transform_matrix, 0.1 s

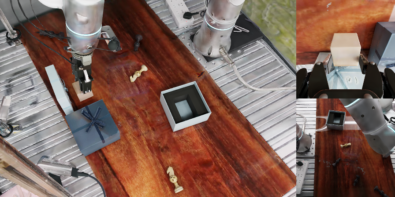R 597 -20 92, 23 0 -97, 1 100 0, 56. Camera 637 550 1007, -23 -39 -89, -88 47 2
matrix: -0.974 0.007 0.227 0.597 0.007 1.000 0.000 -0.020 -0.227 0.002 -0.974 0.092; gripper: 0.056

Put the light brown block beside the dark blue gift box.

matrix: -0.973 0.016 0.229 0.598 0.017 1.000 0.007 -0.017 -0.229 0.010 -0.973 0.067; gripper: 0.046
